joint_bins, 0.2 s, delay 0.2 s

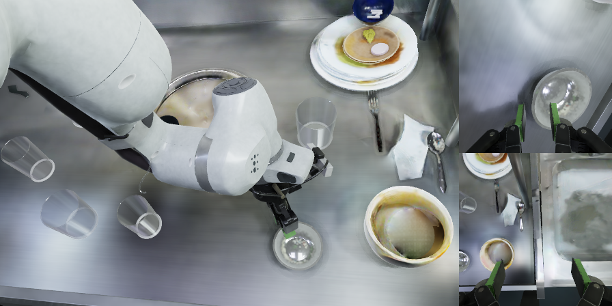R joints -3 -64 -7 -160 -3 125 -7, 346 -361 404, 49 0 -87, 1 -100 0, 87. L joints 0 19 -32 -148 -14 158 44, 328 44 13, -20 -19 -96, -84 -47 27, 35. Camera 0 -1 721, 57 21 -79, 13 -98 -17

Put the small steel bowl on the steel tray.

128 128 128 128 128 128 128 255 129 128 128 128 128 128 128 101
